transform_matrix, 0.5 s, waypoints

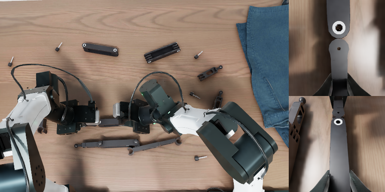R 260 107 28, -1 81 -59, 100 2 1, 19. L 256 237 25, -1 -32 -95, -100 -2 1, 13. Camera 30 19 907, 34 1 -94, -2 -100 -2
right matrix: -0.022 1.000 -0.010 0.260 0.589 0.021 0.808 0.107 0.808 0.012 -0.589 0.028; gripper: 0.019
left matrix: 0.024 -1.000 -0.007 0.256 -0.948 -0.020 -0.318 0.237 0.318 0.015 -0.948 0.025; gripper: 0.013

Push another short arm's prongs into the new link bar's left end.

right matrix: -0.022 1.000 -0.009 0.260 0.589 0.021 0.808 0.108 0.808 0.012 -0.589 0.028; gripper: 0.011
left matrix: 0.026 -1.000 -0.005 0.254 -0.942 -0.023 -0.334 0.232 0.334 0.014 -0.943 0.020; gripper: 0.000
